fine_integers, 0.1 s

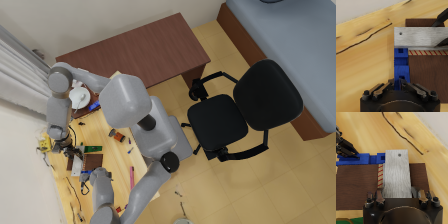R 539 -83 23, 21 45 -87, 91 -43 -1, 59. L 481 54 8, 45 -22 -86, -42 -91 0, 11. Camera -7 210 1188, -13 -28 -95, -90 43 0
53881,-8315,2313,-23550,-14922,-6235,5870,48104,5435,758,28567,-6332,7692,1079

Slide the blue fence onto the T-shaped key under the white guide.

53900,-8327,2314,-23549,-14920,-6243,1723,49441,4863,757,28575,-6311,7709,0
